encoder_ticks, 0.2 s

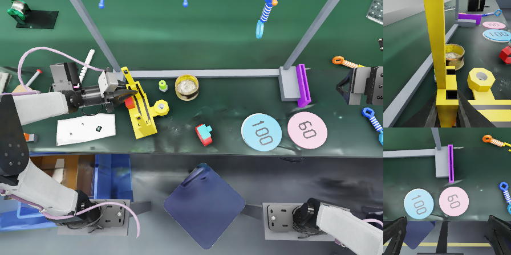R joints -13 76 90 -78 -7 -11, 281 -351 294, 45 3 -89, 0 -100 -3, 90. L joints 8 109 49 3 70 56, 373 206 97, 32 -90 -28, -94 -33 -2, 16. Camera 55 3 715, 30 2 -95, 2 -100 -2
1903,2909,3071,1159,1967,1927,90,2142,3289,2607,2085,2848,2683,16

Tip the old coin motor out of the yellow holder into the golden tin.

1903,2909,3071,1159,1967,1927,90,2106,3201,2592,2083,2788,2496,0
